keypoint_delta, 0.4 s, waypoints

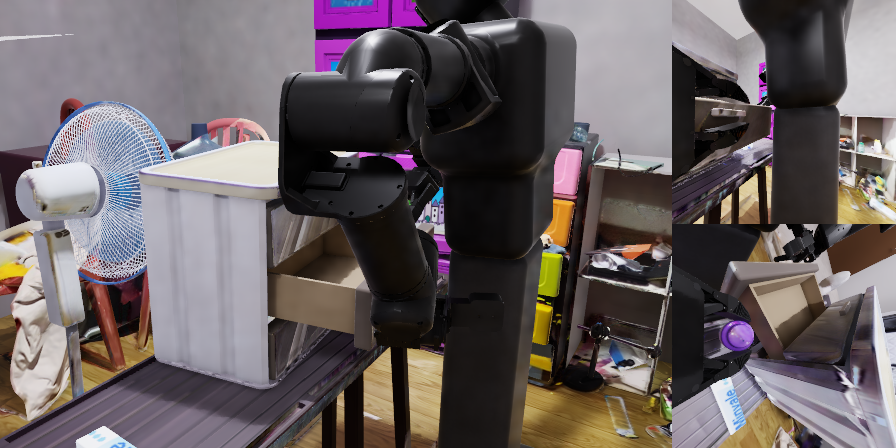R 115 353 1152, -57 64 -51, -59 12 80, 52. L 152 350 907, 21 -1 98, 1 100 1, 34. Camera 540, 0 29 96, 100 0 0

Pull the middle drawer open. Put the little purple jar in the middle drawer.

R479451444471490518502490493 L501500434486512501479503506
